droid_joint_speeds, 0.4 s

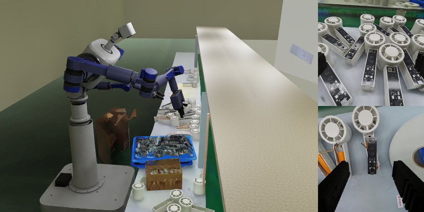R joints 26 94 13 -66 54 92 76, 545 -40 168, 31 -5 -95, -16 -99 0, 40. L joints 79 93 -78 -124 22 27 -18, 374 419 130, 93 -2 -37, 0 -100 5, 82. Camera 581 -1776 858, -10 93 -34, 99 11 0

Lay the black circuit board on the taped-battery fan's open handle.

done
